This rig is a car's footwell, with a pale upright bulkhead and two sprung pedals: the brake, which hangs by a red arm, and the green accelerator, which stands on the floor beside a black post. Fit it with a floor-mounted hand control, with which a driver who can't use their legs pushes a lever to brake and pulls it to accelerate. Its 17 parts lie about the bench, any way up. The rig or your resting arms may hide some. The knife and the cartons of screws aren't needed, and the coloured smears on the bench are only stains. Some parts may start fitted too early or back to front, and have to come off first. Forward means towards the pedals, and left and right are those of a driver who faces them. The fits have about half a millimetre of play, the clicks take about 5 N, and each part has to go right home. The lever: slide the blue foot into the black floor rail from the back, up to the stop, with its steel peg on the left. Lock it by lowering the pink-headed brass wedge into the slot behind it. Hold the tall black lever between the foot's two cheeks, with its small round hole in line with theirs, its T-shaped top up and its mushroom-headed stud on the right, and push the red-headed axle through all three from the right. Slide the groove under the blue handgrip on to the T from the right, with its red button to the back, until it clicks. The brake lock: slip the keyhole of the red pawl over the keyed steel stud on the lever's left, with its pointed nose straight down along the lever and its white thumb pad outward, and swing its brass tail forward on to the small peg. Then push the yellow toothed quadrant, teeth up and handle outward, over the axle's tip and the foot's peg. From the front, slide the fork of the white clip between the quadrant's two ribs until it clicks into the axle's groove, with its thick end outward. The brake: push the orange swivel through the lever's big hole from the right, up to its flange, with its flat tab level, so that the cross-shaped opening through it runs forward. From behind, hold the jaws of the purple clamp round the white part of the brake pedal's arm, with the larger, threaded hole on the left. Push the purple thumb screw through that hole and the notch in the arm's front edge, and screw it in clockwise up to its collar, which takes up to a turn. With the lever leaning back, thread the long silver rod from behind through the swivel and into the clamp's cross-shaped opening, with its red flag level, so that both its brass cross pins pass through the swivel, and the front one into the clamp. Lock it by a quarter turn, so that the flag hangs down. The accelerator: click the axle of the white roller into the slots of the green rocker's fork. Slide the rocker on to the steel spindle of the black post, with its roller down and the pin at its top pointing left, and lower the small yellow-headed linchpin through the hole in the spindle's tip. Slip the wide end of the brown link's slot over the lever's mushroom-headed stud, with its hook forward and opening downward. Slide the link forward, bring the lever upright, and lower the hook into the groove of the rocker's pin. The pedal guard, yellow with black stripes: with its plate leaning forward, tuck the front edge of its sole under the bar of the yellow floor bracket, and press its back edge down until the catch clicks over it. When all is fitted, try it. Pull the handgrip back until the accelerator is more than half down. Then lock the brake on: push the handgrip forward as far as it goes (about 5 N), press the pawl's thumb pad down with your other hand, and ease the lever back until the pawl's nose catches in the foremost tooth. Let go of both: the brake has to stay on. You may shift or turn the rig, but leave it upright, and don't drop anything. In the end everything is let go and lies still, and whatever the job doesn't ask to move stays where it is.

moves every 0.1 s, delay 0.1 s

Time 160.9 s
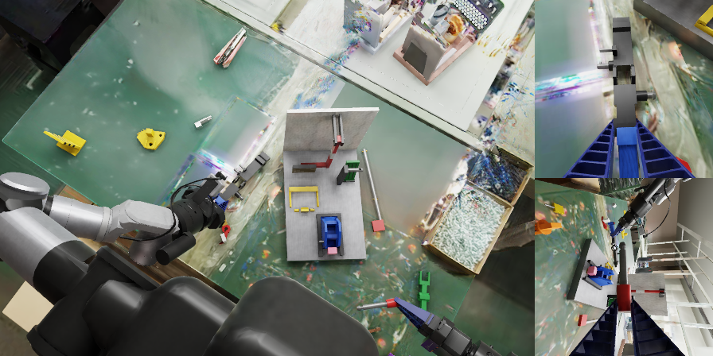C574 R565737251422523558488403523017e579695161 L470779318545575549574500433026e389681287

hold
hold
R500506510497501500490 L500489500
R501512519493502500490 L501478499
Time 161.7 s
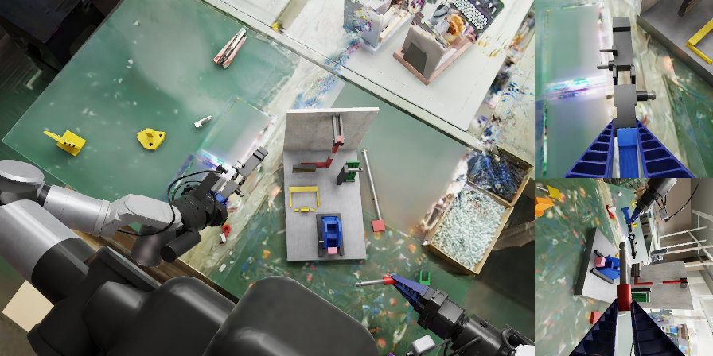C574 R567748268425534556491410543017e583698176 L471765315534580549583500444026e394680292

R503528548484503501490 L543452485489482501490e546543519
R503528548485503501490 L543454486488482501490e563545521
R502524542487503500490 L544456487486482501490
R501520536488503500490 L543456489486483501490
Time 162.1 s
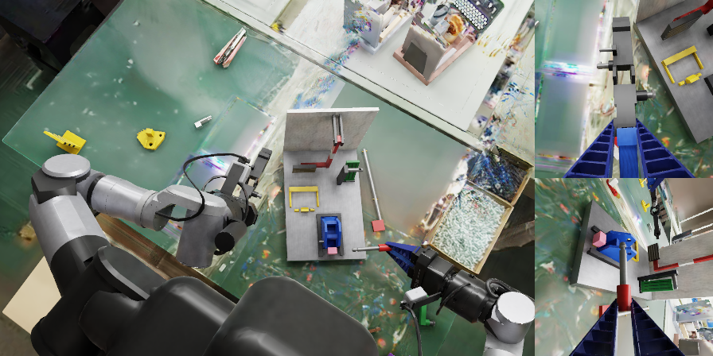C574 R569759287427545551495422562017e585699195 L487748307516591537595496469026e415688302

R499515525491502500490 L544458488485484501490
R496510517495501500490 L543459491485486502490e561450538
R494507509497501500490 L544462489482488502490
R492504507497501500490 L544464486480489502490
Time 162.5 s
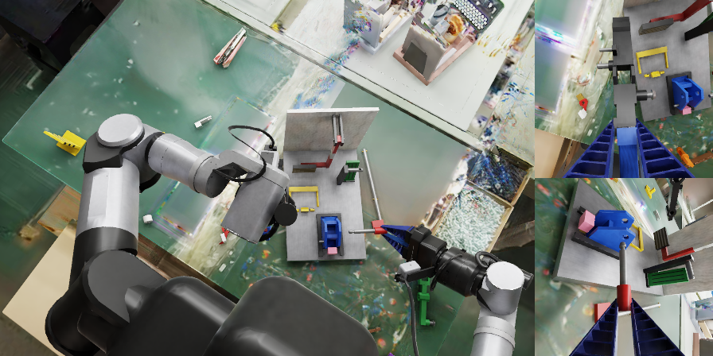C574 R568764294428550549498428570017e584698207 L503732299506599514600495491026e442678314

R490502504 L545467484478490501490e542477504
R488502504 L547468484477491501490
R493502502 L547471484476494501490
R497501500 L548473481475497500490
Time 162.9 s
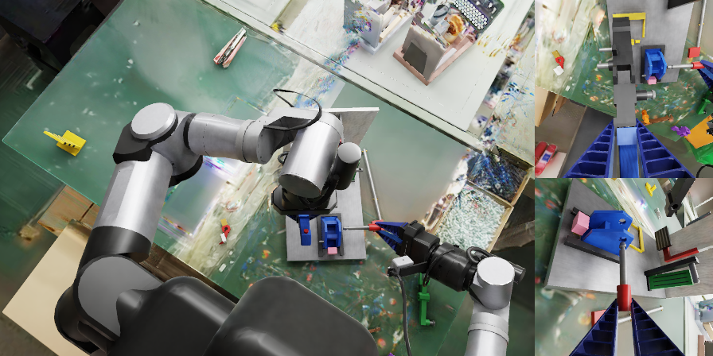C574 R564764296428550548498429571017e584699207 L521719290502598480600498503026e459671315

L541480484479499500490e534481493
L534486487482500500490e529480493
L522495494490499500490
L513501496495499500490
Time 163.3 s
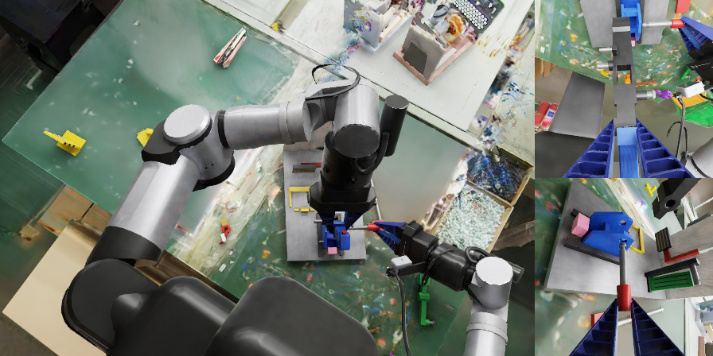C574 R564764296428550548498429571017e583699207 L535713284502590455600500503026e471666312

L507503497497501500490
L506504498497501500490e502489501
L505508499e500489502
L504512503500499500490
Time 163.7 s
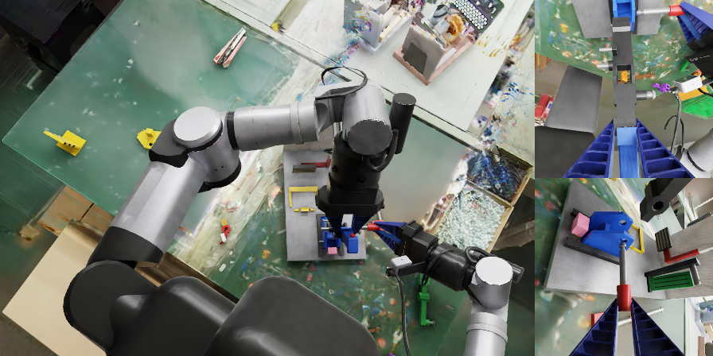C574 R564764296428550548498429571017e583699207 L537716283501588452600500502026e474665311

L502512500
L502511499
L501507499e499496501
L501502499e498494502
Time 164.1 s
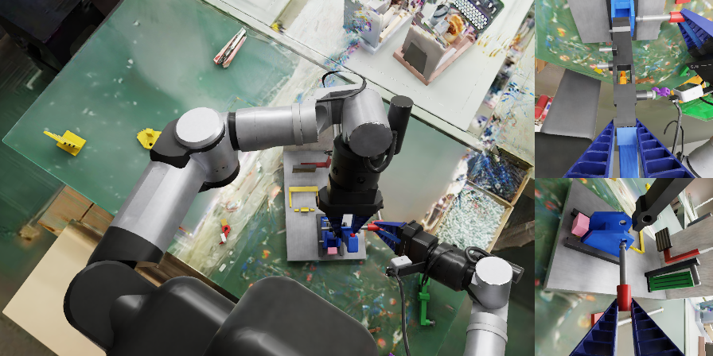C574 R564764296428550548498429571017e583699207 L538720282501587450600500502026e474665311

L500500503
hold
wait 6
L501499501
L502498502
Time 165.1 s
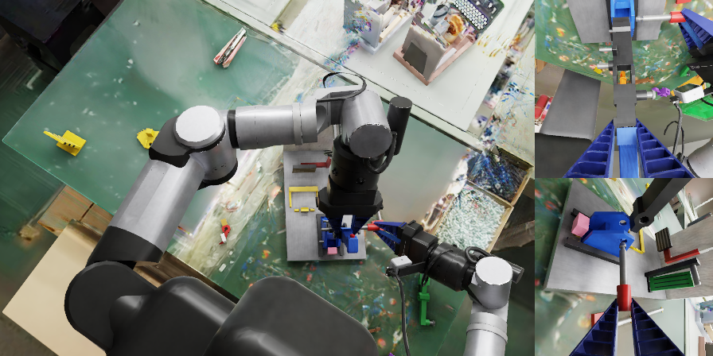C574 R564764296428550548497429571017e583699207 L538720283501587451600500502026e474663311

L502498501499500499490
L501499500
Le499493502
Le499493502
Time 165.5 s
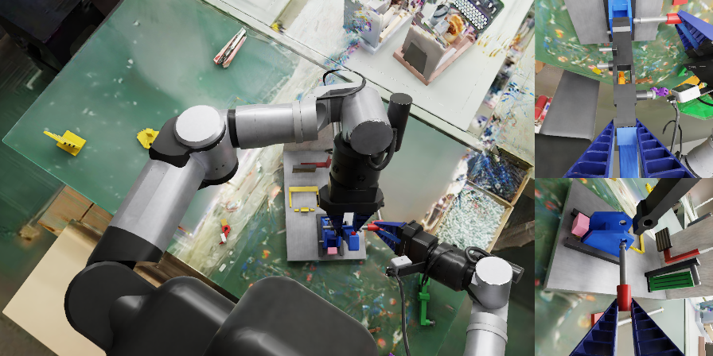C574 R564764296428550548497429571017e583699207 L538719283502586450600499502026e474663311

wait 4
L500501500
L500502500
L500503499
L500503499
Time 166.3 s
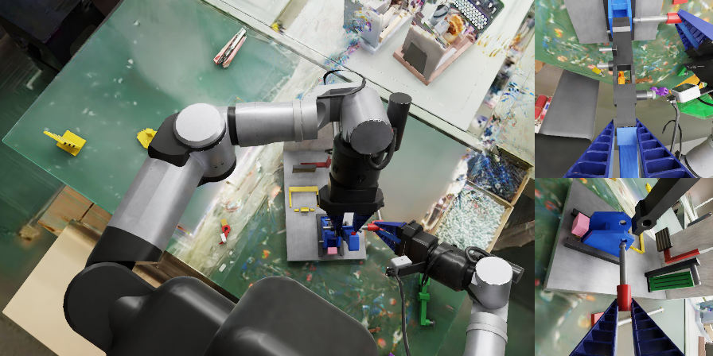C574 R564764296428550548497429571017e583699207 L539719284502587450600499502026e474661311

L499502499e499493501
L499502499e499491502
L498501502
L499501500
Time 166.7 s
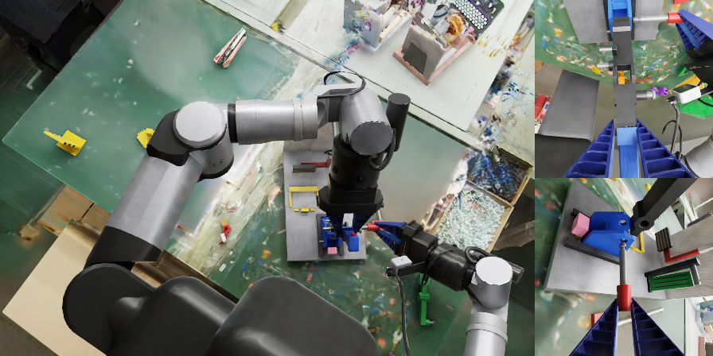C574 R564764296428550548497429571017e583699207 L538720283502587450600499503026e474660312

hold
hold
L501501500
hold
hold
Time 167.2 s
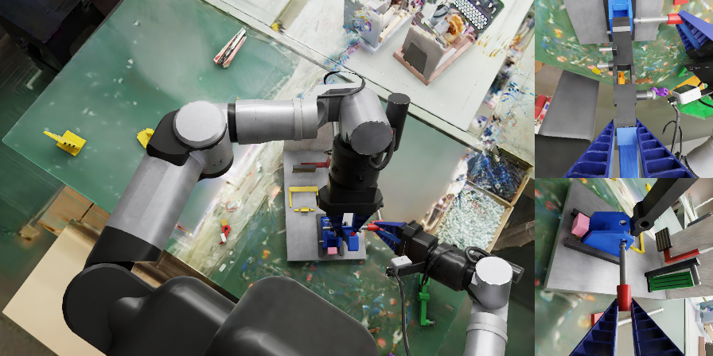C574 R564764296428550548497429571017e583699207 L538720284502587450600499503026e474659312

L500502499e500494501
L499504499e500495501
L499503502
hold
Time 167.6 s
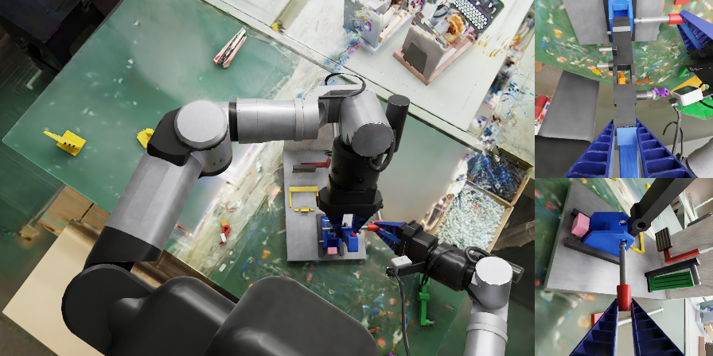C574 R564764296428550548497429571017e583699207 L538721283502587450600499502026e474658312

hold
hold
L500507500
L500512500
L500511499
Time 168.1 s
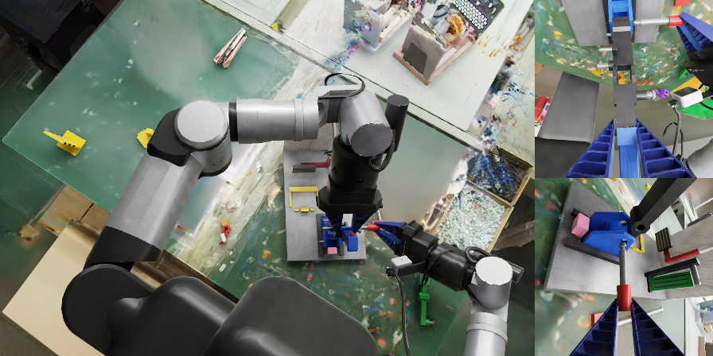C574 R564764296428550548497429571017e583699207 L538724284502587451600499502026e474659312

L500509499
L500509499
L500508499
L500505499
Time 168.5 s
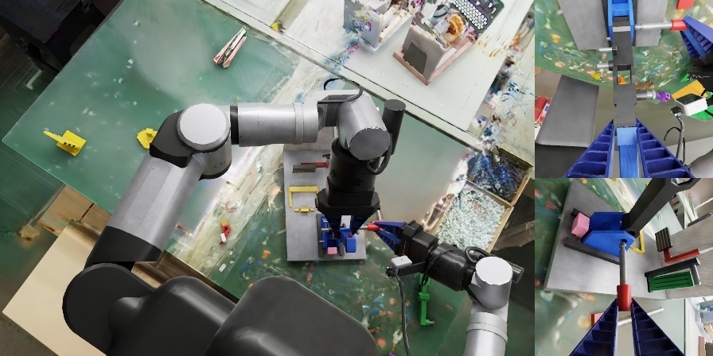C574 R564764296428550548497429571017e583699207 L538727283502587451600499502026e474661311

L500504499
L500505499
L501505499
L501505500
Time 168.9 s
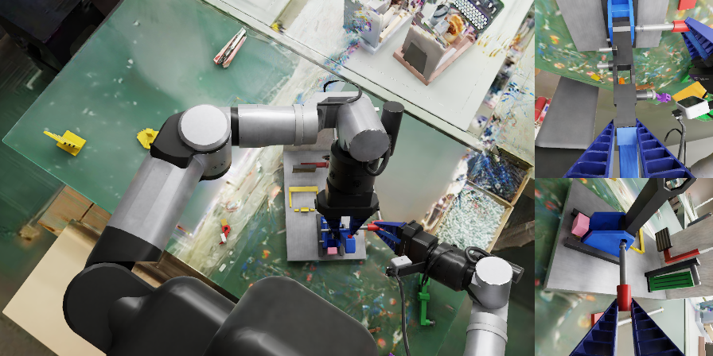C574 R564764296428550548497429571017e583699207 L538728283502587450600499502026e474661311

L500505500
L500505500
L500504500
L500504501
L500504501
L500504501
L500504501
L500504501
L500504501
L500504501
L500504501
L500504501
L500504501
L500504502
L500504502499500500490
L500505502
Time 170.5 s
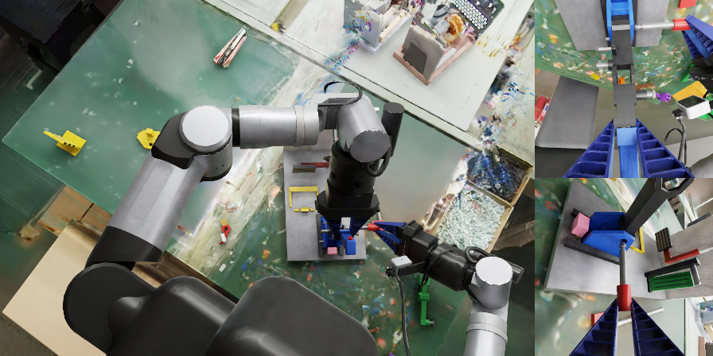C574 R564764296428550548497429571017e583699207 L539728283502586449600499502026e474662311

L499505502
L499505502499500500490
L499505502
L500505502
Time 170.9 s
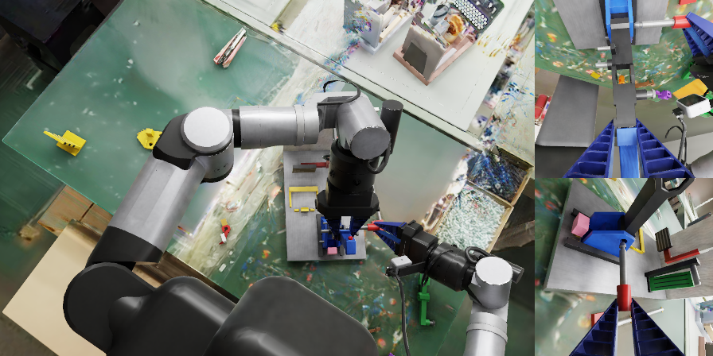C574 R564764296428550548497429571017e583699207 L539728283502585447600498501026e475663311

L499505502
L499505502
L499505502
L499505502
L499505502
L499505502
L499504502
L499504503
L499505503
L499504503
L499504503
L500503502
L500501502499499500490
L499500502498500499490
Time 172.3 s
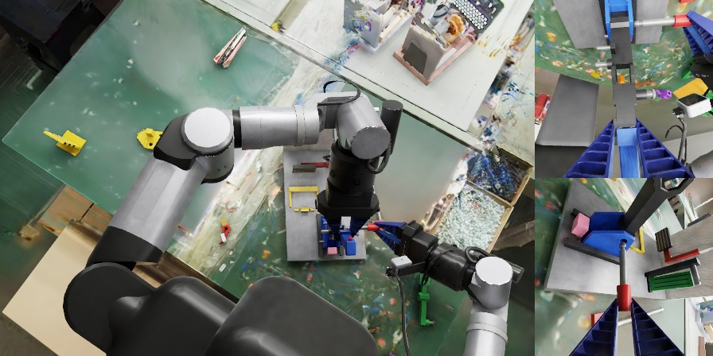C574 R564764296428550548497429571017e583699207 L539728283502585447600498501026e475663311

L500499501
L500500501
hold
L499501500
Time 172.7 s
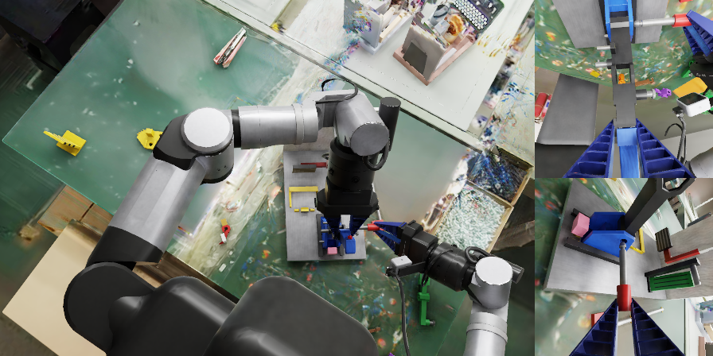C574 R564764296428550548497429571017e583699207 L538728283502584446600498501026e475663311

hold
hold
hold
hold
L501501501
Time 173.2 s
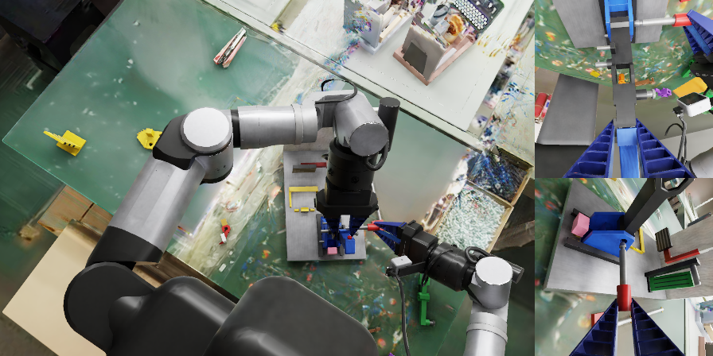C574 R564764296428550548497429571017e583699207 L538728283502584446600498501026e474663311

hold
L501500500
L500500499
L499501499
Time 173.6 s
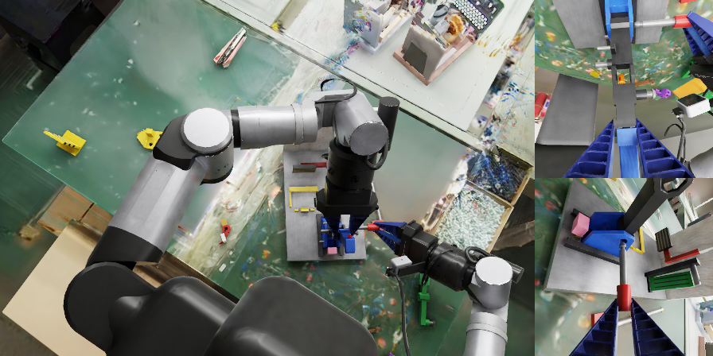C574 R564764296428550548497429571017e583699207 L538729283502584446600498501026e474663311

hold
L499500500e500495501
Le501494501
L500500501
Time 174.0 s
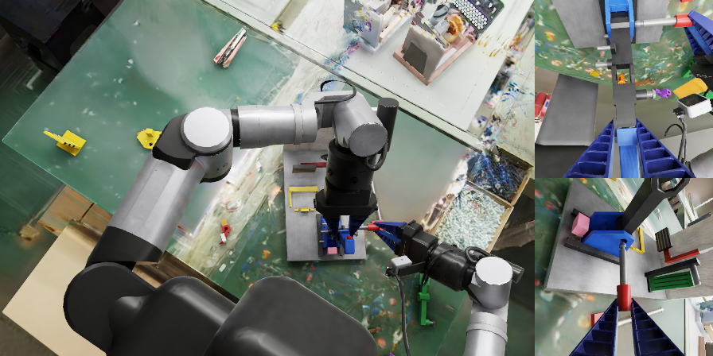C574 R564764296428550548497429571017e583699207 L538729283503584446600498501026e474663311

L501500500
hold
L501500499
L501501499
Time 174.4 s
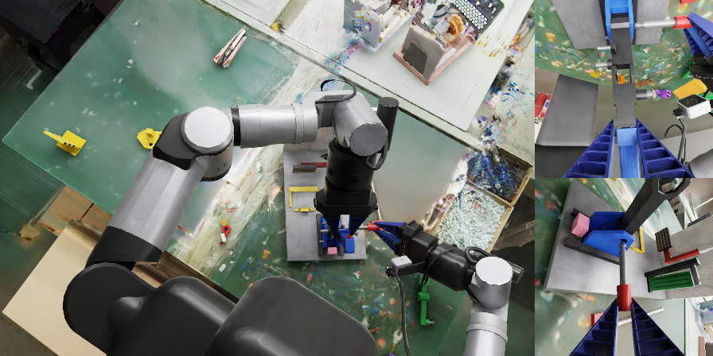C574 R564764296428550548497429571017e583699207 L538729283503584446600498501026e474662311

L500501499
L500501499
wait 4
L500501500
hold
hold
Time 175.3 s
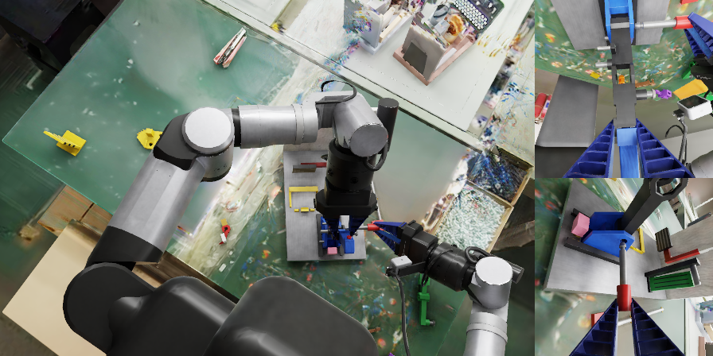C574 R564764296428550548497429571017e583699207 L538730283503584446600498501026e475662311

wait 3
R500499500
R500499501501501500490
R499499500
R497499500
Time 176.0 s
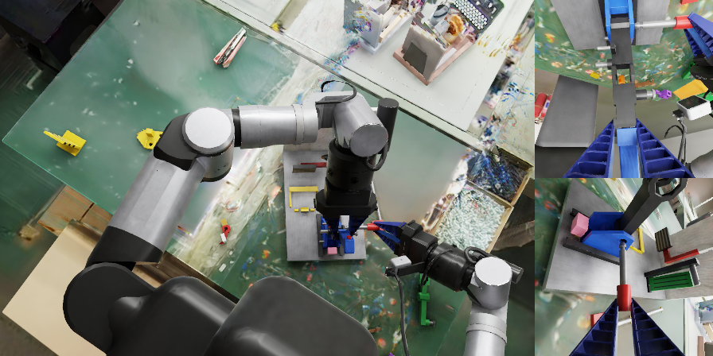C574 R564764296428550549498429570017e583699206 L538730283502584446600498501026e475662311

R497499500
R497500500
R497501500
R496500500
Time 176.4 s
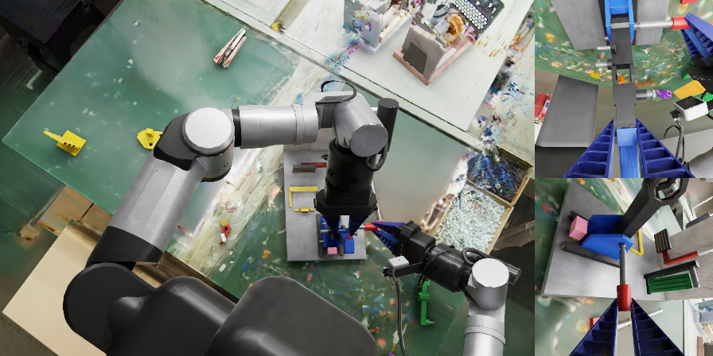C574 R563764296429550549498429570017e583700205 L538730283502584446600498501026e475662311

R496500500
R496500500
R496500500
R496500500
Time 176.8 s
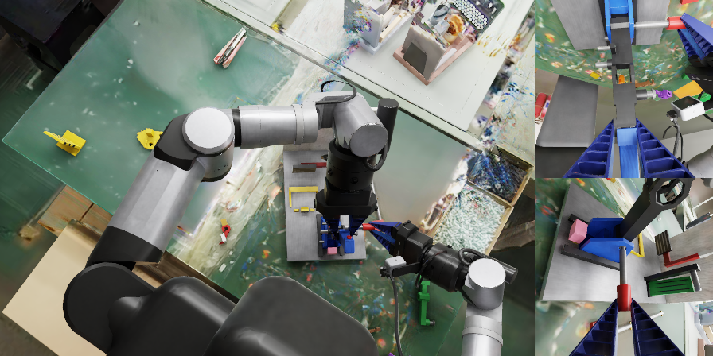C574 R561764296428550549498429570017e583700204 L538730283502584446600498501026e475662311

R498500500
R499501500
R499500499
R499500498
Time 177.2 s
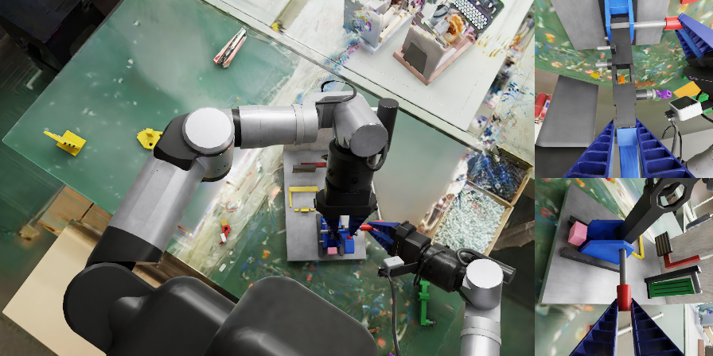C574 R560764296428550549498429570017e583700204 L538730283502584446600498501026e475662311

R500499499
R500498499
R499498501
R499499502
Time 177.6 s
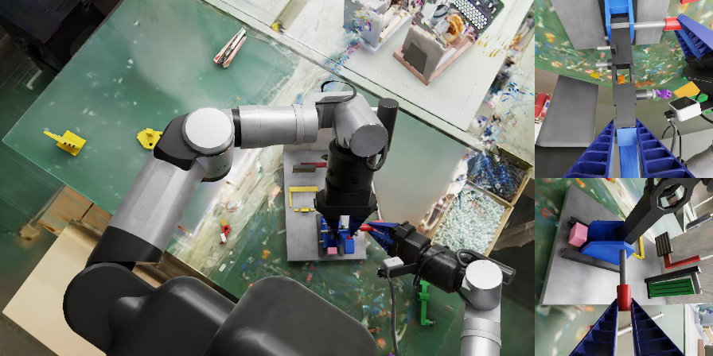C574 R560764296429550549498429570017e583700203 L538730283502584446600498501026e475662311

R499500502
R498501502
R498502500
R498502499
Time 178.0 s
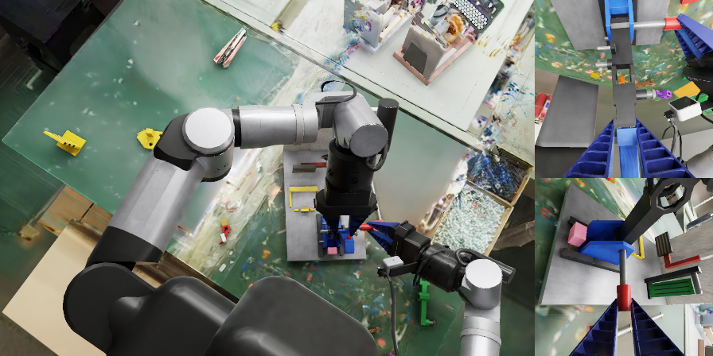C574 R560764296429550549498429570017e583700203 L538730283502584446600498501026e475662311

R498500499
R497499499
R497499499
R496499499
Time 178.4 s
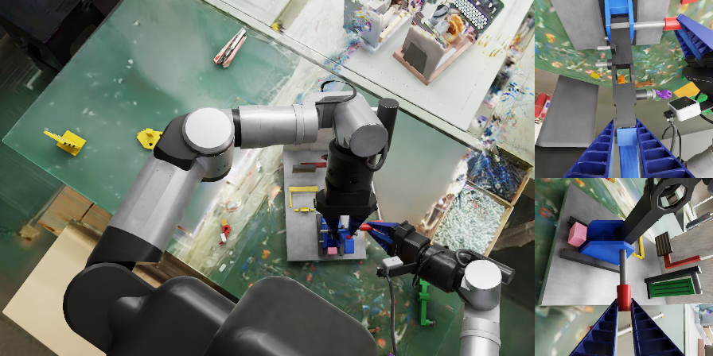C574 R560764296429550549498429570017e583701203 L538730283502584446600498501026e475662311

R496500500
R496500500
R497500500
hold
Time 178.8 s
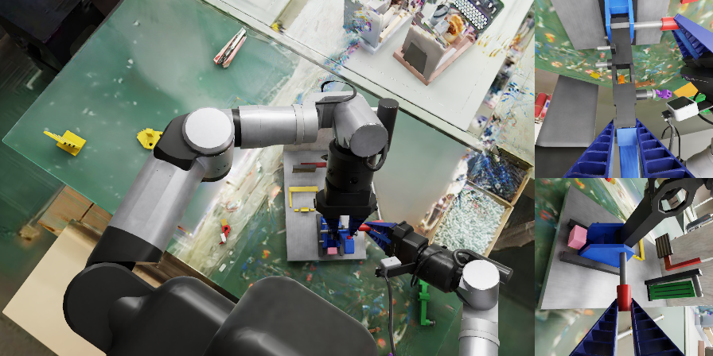C574 R559764296429550549498429570017e583701202 L538730283502584446600498501026e475662311

hold
hold
R496500500
R493500500
R491500500
